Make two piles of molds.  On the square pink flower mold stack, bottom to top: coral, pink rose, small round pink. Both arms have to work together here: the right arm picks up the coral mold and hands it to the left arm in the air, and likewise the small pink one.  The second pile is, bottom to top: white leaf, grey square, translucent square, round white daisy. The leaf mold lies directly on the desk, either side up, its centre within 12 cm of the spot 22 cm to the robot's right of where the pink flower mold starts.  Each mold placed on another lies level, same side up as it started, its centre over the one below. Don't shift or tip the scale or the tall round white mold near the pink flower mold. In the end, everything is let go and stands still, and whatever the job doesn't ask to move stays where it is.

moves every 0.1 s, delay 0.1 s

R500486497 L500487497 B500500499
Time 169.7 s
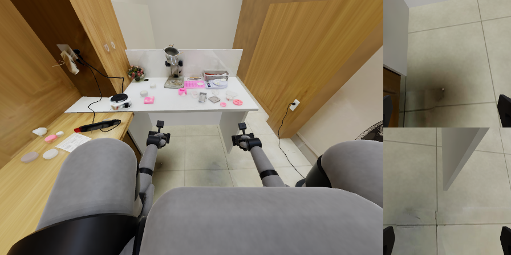C546 R585661380516568571598478500089e572604264 L443658383489568573598518498089e452604267

R501473495 L501475493
R501465494 L500467492
R502469491 L498471490
R504471489 L499476487
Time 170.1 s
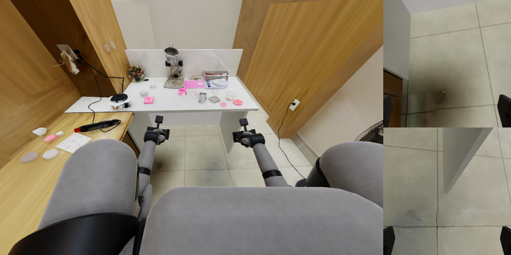C546 R583650379515568572598478501089e573604262 L444646383490567574598518497089e451604265

R504470490e501502493 L500475488
R504469492e500502495 L499473489
R502469492 L499472489e500502495
R500469492 L499473489e500501496
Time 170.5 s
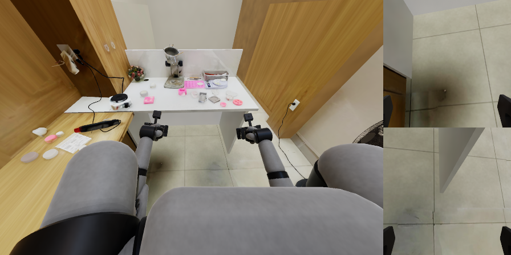C546 R584635375516568571597477500089e575605259 L443633379489567574598518498089e448604262

R501468492 L501473490
R501469492 L504472490
R500467493 L503471491
R500466494 L501470492
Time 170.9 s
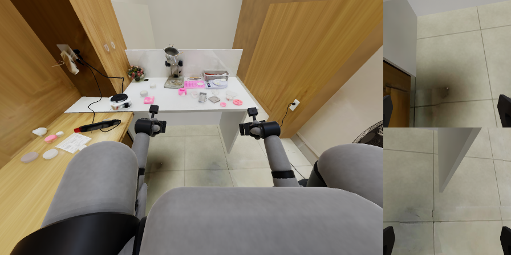C546 R584625371516569571598478499089e576604259 L443623375489567573598518498089e448604262

R500463496 L502469493
R500476499 L502479497
R500490501 L502493499
L502502498
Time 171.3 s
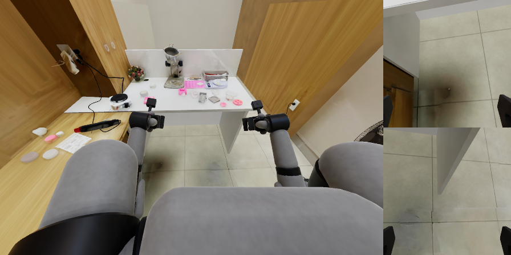C546 R584614370516568572597478499089e578603261 L443612374489567574598518499089e447603264

L502503498
L502503498
L502503498
L502503498
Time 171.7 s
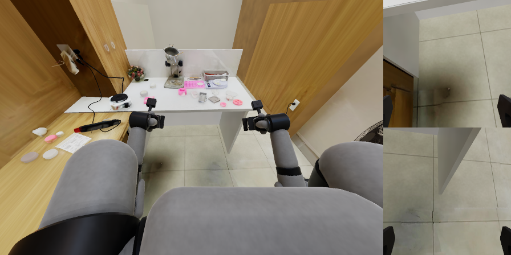C546 R584614370516568571598478500089e578603261 L443612373489567573598518498089e446603264

L501502499
hold
R497499503500498500500e502499501
R488496509502494500500e507495504
R475490518504488500500e513490508
R461487525505481499500e519485512
R452486527505476499500e525478515
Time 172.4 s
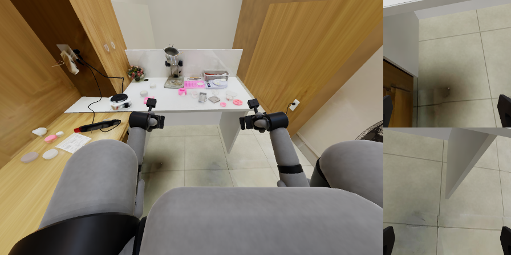C546 R575612375504566575597479514089e583599264 L443613373489567573598518498089e446603264

R446488523505472499500e530472516
R445493515503469499500e533465516
R450500505500469499500e535458516
R461506495497470498500e535451515
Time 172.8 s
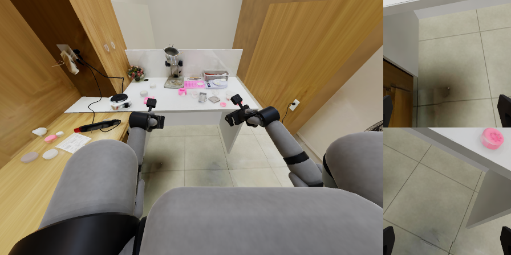C546 R554610381475564573585479548089e593588269 L443613373489567573598518498089e446603264

R476511486495472497500e534445511
R495514478493475497500e533440506
R516514473491479498500e530436500
R536510470490484498500e526433494
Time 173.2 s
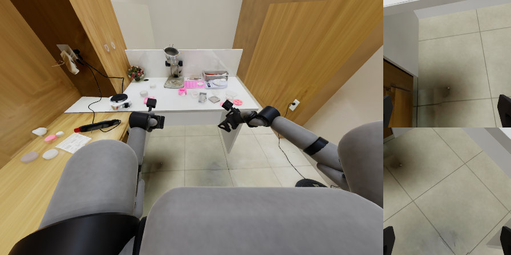C546 R544617373449570550559485580089e606567272 L443613373489567573598518498089e446603264

R552503469491489498500e521432488
R563494469492493499500e516433482
R572485469494497500500e511436477
R576476470496501501500e507441472
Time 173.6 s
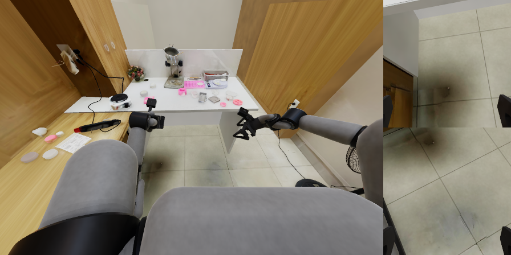C546 R566619357442576529545500589089e614539266 L443613373489567573598518498089e446603264

R575469470498504501500e503447469
R569466470500505501500e499454468
R561465471502505501500e497461468
R553467474503505501500e495469471
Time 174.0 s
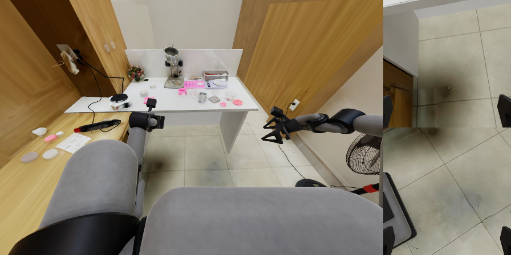C546 R591609345442575530549503587089e615522256 L443613373489567573598518498089e446603264

R542472477503504501500e495476476
R529479482503503501500e496484481
R515487490e497491489
R504495495e499496495
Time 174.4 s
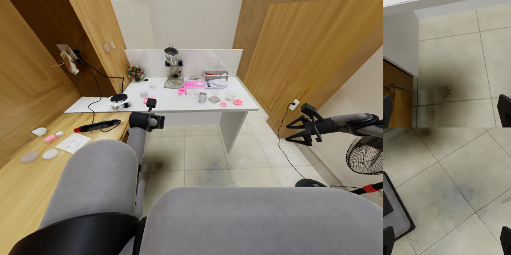C546 R607598336443574536555501584089e614513247 L443613373489567573598518498089e446603264

R499500498
R497501499
R496500499
R496500499
R497500500
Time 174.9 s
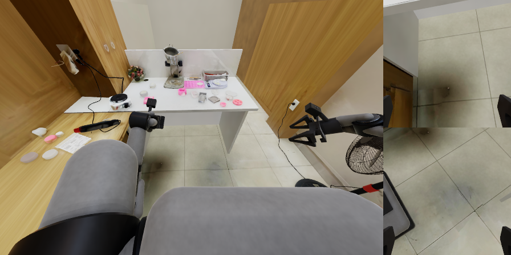C546 R608598336443574537555501584089e614512246 L443613373489567573598518498089e446603264

R497501500
R498501499
R498501499
hold
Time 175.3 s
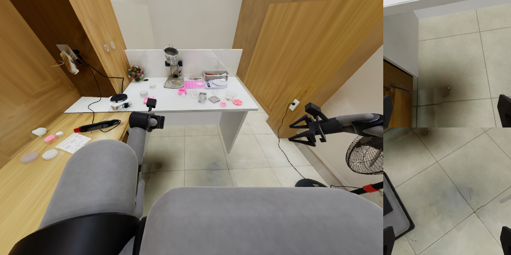C546 R607598336443573537554500584089e613512246 L443613373489567573598518498089e446602264

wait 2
L503498502501502500500e498499501
L513494508502506501500e493495503
L527489516504512502500e486490507
L541482522506518502500e479484511
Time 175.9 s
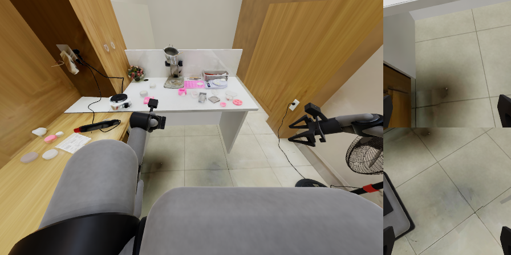C546 R607598336443573536554501584089e614512246 L449613375496567574598518489089e443600264

L547477523508523503500e472477514
L554481517507527503500e467470515
L556490508504528503500e464463515
L551497498501528503500e462455515
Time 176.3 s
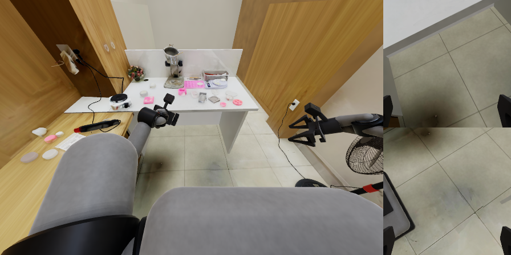C546 R607598336442573536554501584089e614512246 L473608380523561576587522456089e432590269

L540504487499527502500e461448512
L523511478496524502500e462442508
L504517471493520502500e465436503
L483517468492514502500e469431497
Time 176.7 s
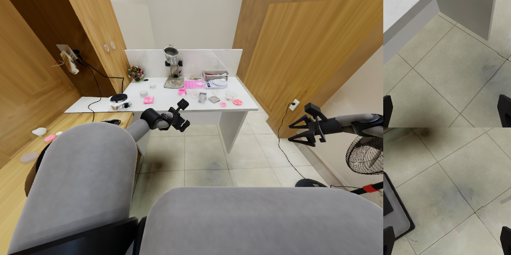C546 R607598336442573536554501584089e614512246 L487613372547564561568518429089e419572272

L463512467491508501500e473428491
L446506468491501500500e479427484
L433498472493495499500e485429478
L424489474495491499500e491431472
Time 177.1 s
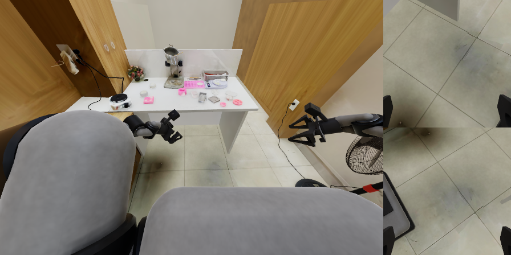C546 R607598336442573536554501584089e614512246 L472620354554571544561502421089e409543266

L419479477498487499500e497436467
L419471480501484498500e502443464
L422466481504483498500e506450463
L428465481505483499500e508458465
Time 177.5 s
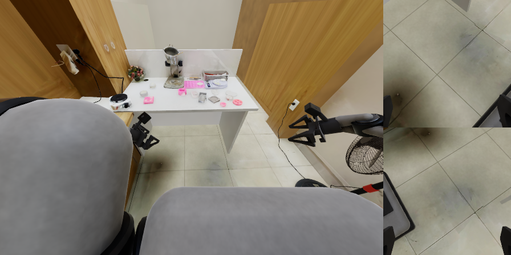C546 R607598336442573536554501584089e613512246 L441613343548570553576497435089e408521254

L438465483507484499500e509467468
L450468486507487499500e509475473
L463477487505490500500e508483480
L479484494504494500500e505490488
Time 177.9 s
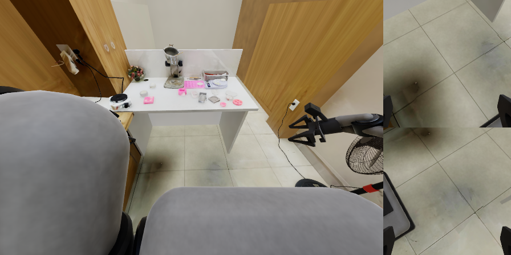C546 R607598336442573536554501584089e613512246 L420603336538566565587499451089e411510244

L492490501503498500500e502496495
L499495502
L500497502
L501497503
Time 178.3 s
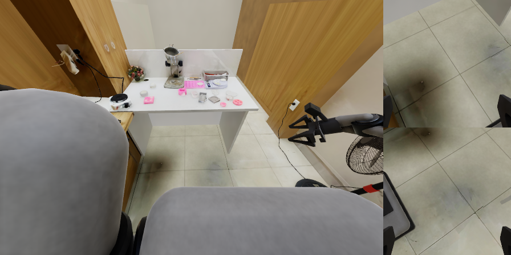C546 R607598336442573536554501584089e613512246 L418601335536565567588500453089e412508241

L501497503
L501497502
L501497502
L500498501
L500499501
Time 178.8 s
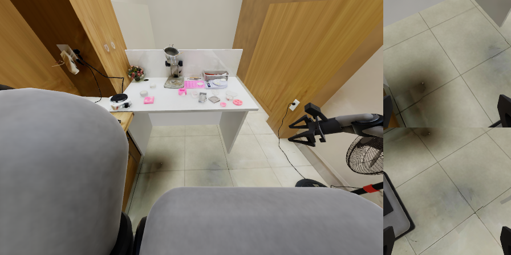C546 R607598336442573536554501584089e613512246 L418601336536564567588500452089e412508241

hold
B505500500
B510501500
B515502500
B518502500
B519503500
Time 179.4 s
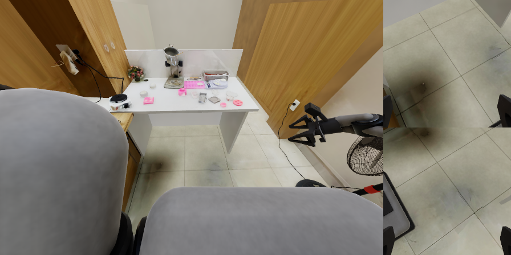C546 R609598338442573536554501584089e616512248 L420600337536564568588500453089e415508242

B519503500
B519503500
B519503500
B519503500
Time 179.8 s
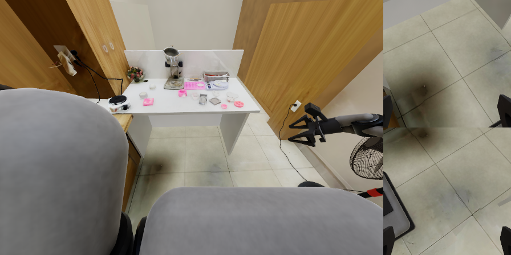C546 R608599339442573536553501585089e616513249 L419602337536564568588500453089e414509242

B519503500
B519503500
B520503500
B520503500
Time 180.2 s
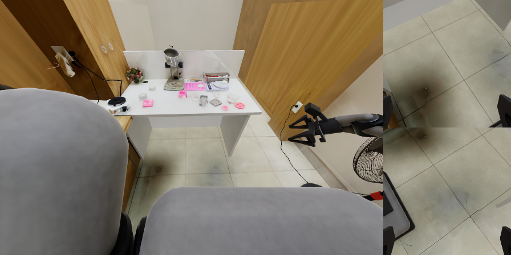C546 R609599337442573536553501585089e616513247 L420602336536564568588500453089e414509241

B520504500
B519504500
B519504500
B519503500
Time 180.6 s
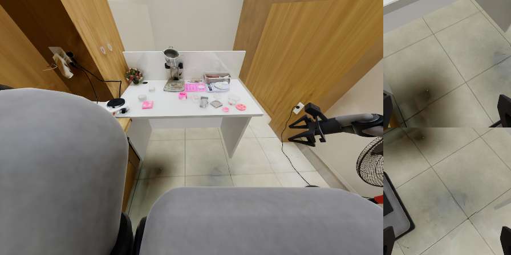C546 R606601339442573535553501585089e614515249 L417604336535564568589500454089e413512241

B519503500
B519503500
B519503500
B519503500
